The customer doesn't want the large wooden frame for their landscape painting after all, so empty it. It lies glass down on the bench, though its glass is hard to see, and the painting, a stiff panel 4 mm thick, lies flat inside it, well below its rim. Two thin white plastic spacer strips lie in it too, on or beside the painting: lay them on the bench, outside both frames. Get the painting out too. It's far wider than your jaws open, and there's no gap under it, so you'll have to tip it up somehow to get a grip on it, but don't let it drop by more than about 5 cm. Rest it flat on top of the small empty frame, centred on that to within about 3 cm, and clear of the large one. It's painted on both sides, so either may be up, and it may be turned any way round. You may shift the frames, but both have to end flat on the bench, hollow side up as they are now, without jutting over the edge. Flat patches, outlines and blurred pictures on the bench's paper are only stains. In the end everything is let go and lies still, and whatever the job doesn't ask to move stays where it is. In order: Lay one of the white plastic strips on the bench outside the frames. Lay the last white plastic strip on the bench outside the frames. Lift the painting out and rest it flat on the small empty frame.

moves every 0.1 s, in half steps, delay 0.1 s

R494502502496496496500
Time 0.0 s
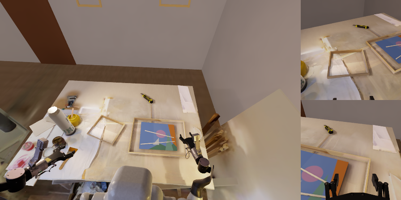C548 R568739378480526594598498522071e561764253 L376707334534556576591501459071e373706216

R488506505494494494500
R474510508487488487494
R465514510481482481494
R459512515478478477490
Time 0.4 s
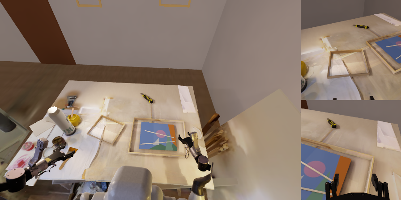C548 R564741379475537589595493530066e569761257 L376707334534556576591501459071e373706216

R459514517478478477493
R459516517478476477491
R459516515476476475494
R461514515476478475492
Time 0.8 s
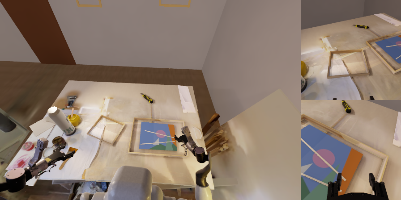C548 R555746382468556577587486547056e583752266 L376707334534556576591501459071e373706216

R459512517478478475494
R461512517478478475492
R461512517478478475494
R463512518478478475491
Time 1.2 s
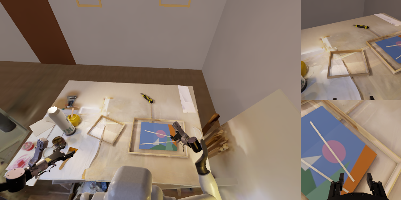C548 R546750384468573560576482563047e593738280 L376707334534556576591501459071e373706216

R463510518478478477494
R465508518478478475492e521390581
R463508518476480475494e505388584
R471506522478480473491
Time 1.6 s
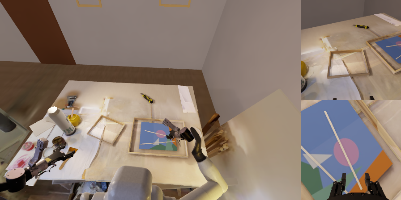C548 R538754386472587541561483577038e595721296 L376707334534556576591501459071e373706216

R465504520478478475494
R459508521480478475492
R459508521480478475494
R459508517478478477491
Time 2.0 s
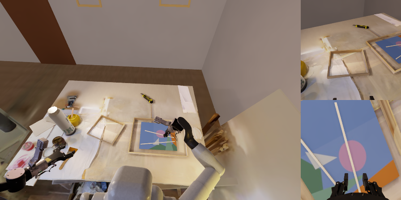C548 R530757389482596522546488588028e588706311 L376707334534556576591501459071e373706216

R465506516481482481494e436428560
R475504514487486485500e449438541
R487502515493490486493
R485504509491490489494
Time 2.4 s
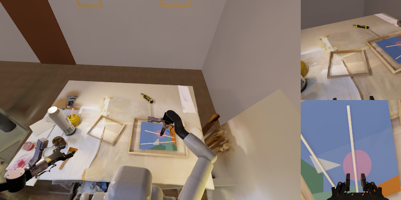C548 R525759391491599510535494593021e577695321 L376707334534556576591501459071e373706216

R484504507491492491495
R486502507493492492500
R488502505493494492500
R494500502496496494500
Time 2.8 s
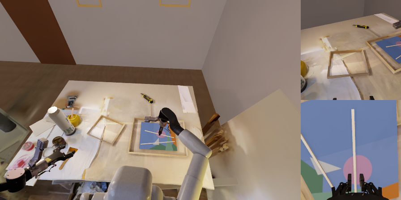C548 R522761392496600503530498595017e570690325 L376707334534556576591501459071e373706216

R494500504498496494500
R492502505494494494500
R488502503494494494500e465472510
R498498504
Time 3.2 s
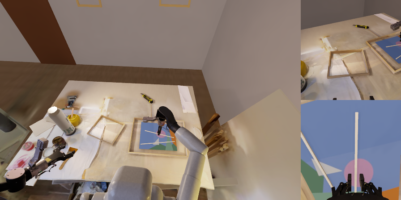C548 R520761393499600499526501596017e565687327 L376707334534556576591501459071e373706216

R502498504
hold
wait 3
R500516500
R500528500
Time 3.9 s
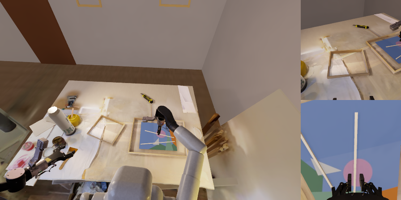C548 R521761393500600500526500597017e563686328 L376707334534556576591501459071e373706216

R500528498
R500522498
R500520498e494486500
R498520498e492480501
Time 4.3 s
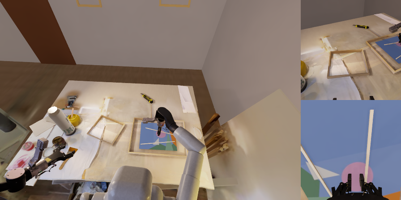C548 R520767393498600499526501596017e563687328 L376707334534556576591501459071e373706216

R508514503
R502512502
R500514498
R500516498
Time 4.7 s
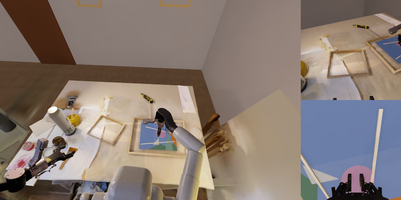C548 R521769394500600500526500597017e562685328 L376707334534556576591501459071e373706216

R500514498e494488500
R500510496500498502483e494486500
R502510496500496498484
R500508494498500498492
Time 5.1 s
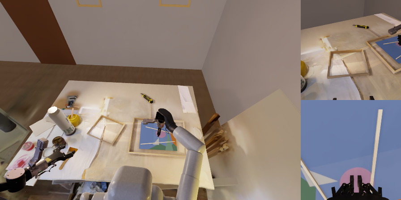C548 R521770394499600501525499597000e561684328 L376707334534556576591501459071e373706216

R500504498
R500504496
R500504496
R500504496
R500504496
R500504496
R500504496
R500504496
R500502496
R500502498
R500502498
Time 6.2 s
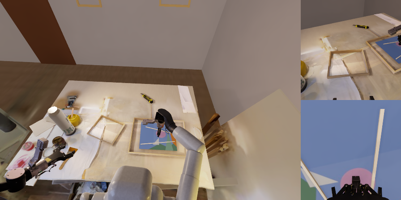C548 R521770394500600501526499596000e561684328 L376707334534556576591501459071e373706216

R500502496
R500504498
R500504498
R500502498
R500502498
R502490500500498500514
R502478500500498500509
R505470520500500500515
R511470539500500500508
R508480532502500500506
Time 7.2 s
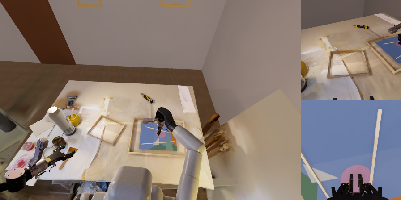C548 R521766396499600499525501597015e559683329 L376707334534556576591501459071e373706216

R506494530e470490506
R506502530e464496508
R512498535
R505498520
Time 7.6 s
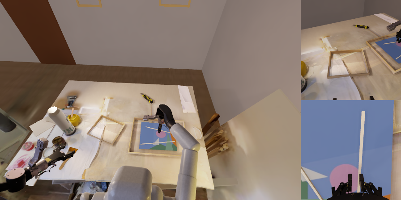C548 R522766402499600500525500597016e553683330 L376707334534556576591501459071e373706216

R503508508
R502512504
R502514504
R500514504
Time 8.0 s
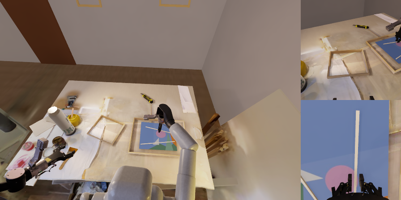C548 R523768402499600500526501597016e551684331 L376707334534556576591501459071e373706216

R500508504e490494501
R500506502e490492501
R502510502
R502512502
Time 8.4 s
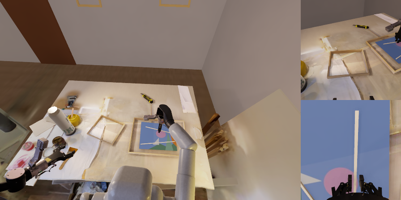C548 R523769403499600500526500597015e550684331 L376707334534556576591501459071e373706216

R502510502500498498484
R502510500500498498485
R500508496500500500492
R500506496
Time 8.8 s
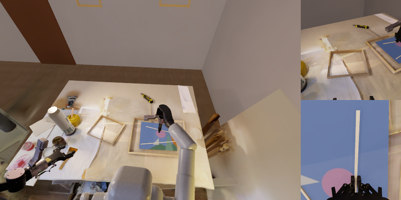C548 R523770403500600501526499597004e550684331 L376707334534556576591501459071e373706216

R500506496
R500506496
R500506496
R500506496
R500506496
R500506496
R500506496
R500506496
R500506496
R500506496
R500506496
R500506496
R500506496
R500506496
R500506496
R499490492
R497474488
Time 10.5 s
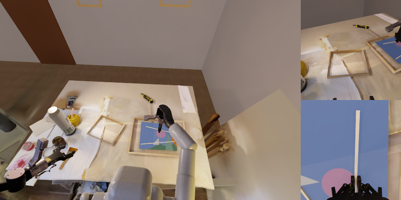C548 R523770403499600501526500597004e552682330 L376707334534556576591501459071e373706216

R494454470498498500496
R493440454500496500496
R490456441502494500496
R488476435504494500496
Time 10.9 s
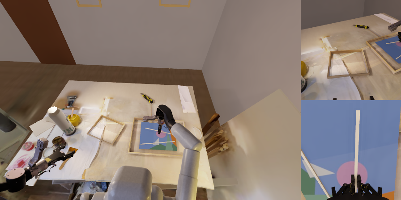C548 R521762394500600500524500597004e557676327 L376707334534556576591501459071e373706216

R488490435500494500496
R488490435500492502496
R488492435502492502496
R486492433502494502496
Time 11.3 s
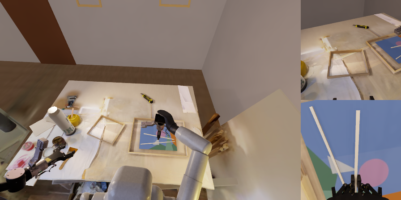C548 R519762380500600500519500598004e566671322 L376707334534556576591501459071e373706216

R486494433500494500496
R485494431500494500496e527482476
R486494435502494502496
R490494435502492500496
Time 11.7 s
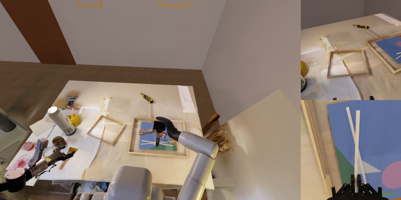C548 R516762365500600500515500599004e572669318 L376707334534556576591501459071e373706216

R488494433502492500496
R486494433502494502496
R486500435500494502496e517488483
R488506439500494500496e509486485
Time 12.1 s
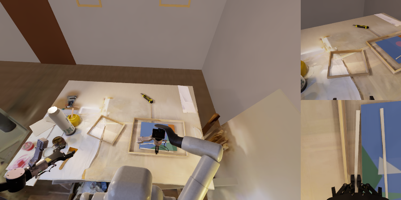C548 R513762351499600499511501599004e577669315 L376707334534556576591501459071e373706216

R493504450502494498496
R494516466
R495524482
R497526486e490490501
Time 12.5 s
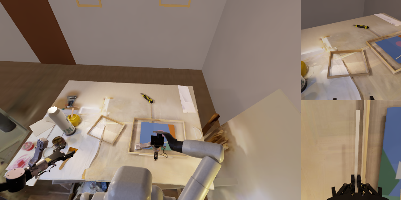C548 R512765343500600500509500600004e578668314 L376707334534556576591501459071e373706216

R497520490e484476499
R502514498
R500508500
R500508500e486478497
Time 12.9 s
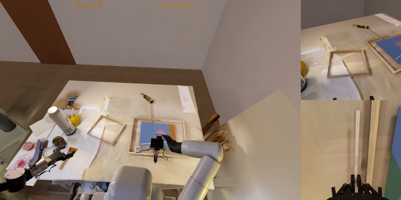C548 R512769342500600500509500600004e576666315 L376707334534556576591501459071e373706216

R500510500e482474497
R502508506
R500510502
R498510500
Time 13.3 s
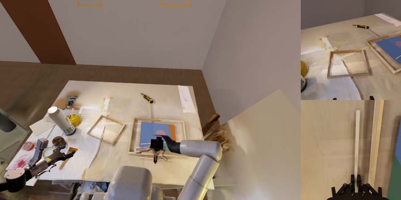C548 R512771341500600500509500600004e574664315 L376707334534556576591501459071e373706216

R498506498500498502514e492488499
R498502500500498502513e492486497
R502498506502500498510
R500498506
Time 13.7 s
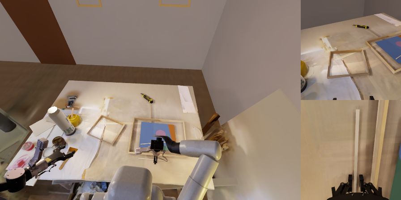C548 R511772341500600499508501600016e573664315 L376707334534556576591501459071e373706216

R500498506
R500498506
R500498504
R500498504
R500498504
R500498504
R500498504
R500498504
R500498504
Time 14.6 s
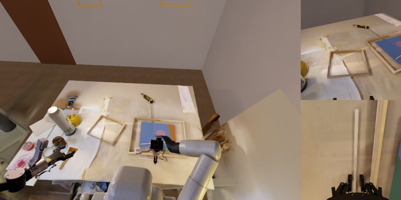C548 R511772341500600500508500600016e573663315 L376707334534556576591501459071e373706216

hold
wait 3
R500490500
R500480502
R501460514502498502500
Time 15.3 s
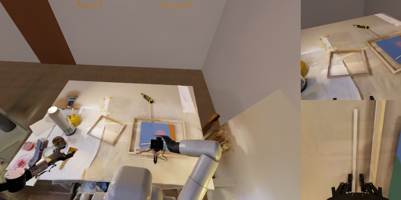C548 R512770341500600499508501600016e572662314 L376707334534556576591501459071e373706216

R504446526502496502500
R507448548502494500500
R512460563502492500500
R509476548
